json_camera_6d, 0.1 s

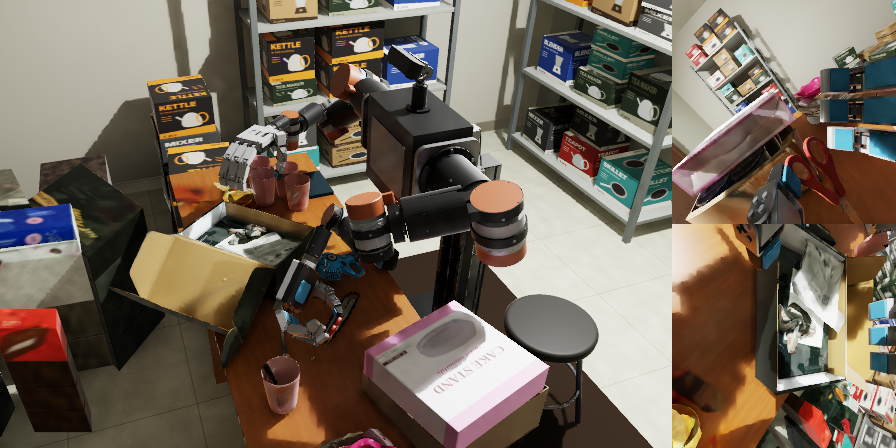R -243 -153 2090, 0 90 43, 87 -22 45, 126, tips -101 -37 149, -153 -186 136, -124 -205 134, -97 -224 130. L -12 255 1642, 80 38 -46, -60 56 -57, 41, tips -100 63 137, -105 125 139, -71 128 132, -43 141 126. Camera 1305, 0 -83 -56
{"right": {"position": [-0.243, -0.153, 2.090], "rotation": [-0.499, -0.370, 0.784, 0.867, -0.218, 0.449], "gripper": 0.126, "thumb": [-0.101, -0.037, 0.149], "index": [-0.153, -0.186, 0.136], "middle": [-0.124, -0.205, 0.134], "ring": [-0.097, -0.224, 0.130]}, "left": {"position": [-0.012, 0.255, 1.642], "rotation": [-0.043, -0.734, -0.678, -0.600, 0.561, -0.570], "gripper": 0.041, "thumb": [-0.100, 0.063, 0.137], "index": [-0.105, 0.125, 0.139], "middle": [-0.071, 0.128, 0.132], "ring": [-0.043, 0.141, 0.126]}}

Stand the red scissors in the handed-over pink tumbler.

{"right": {"position": [-0.243, -0.153, 2.090], "rotation": [-0.499, -0.372, 0.783, 0.867, -0.218, 0.448], "gripper": 0.128, "thumb": [-0.102, -0.037, 0.149], "index": [-0.152, -0.186, 0.136], "middle": [-0.124, -0.204, 0.134], "ring": [-0.097, -0.224, 0.130]}, "left": {"position": [-0.015, 0.249, 1.627], "rotation": [-0.186, -0.745, -0.640, -0.658, 0.578, -0.483], "gripper": 0.040, "thumb": [-0.100, 0.064, 0.137], "index": [-0.106, 0.126, 0.140], "middle": [-0.071, 0.128, 0.132], "ring": [-0.043, 0.141, 0.126]}}
